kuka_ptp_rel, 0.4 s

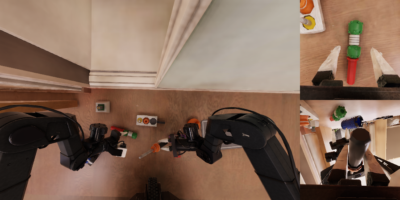R joints 23 137 -39 -69 50 101, 96 -50 121, -19 92 -36, -98 -13 18, 25. L joints -16 123 -26 -67 -16 95, 119 165 84, -14 -49 -86, -95 30 -1, 53. Camera 357 7 605, -3 0 -100, -1 -100 0

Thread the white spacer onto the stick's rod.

R: GRIP(0.0)
L: PTP_REL {A1 -0.67, A2 2.04, A3 -2.55, A4 0.32, A5 2.04, A6 -0.55}
L: GRIP(54.6)
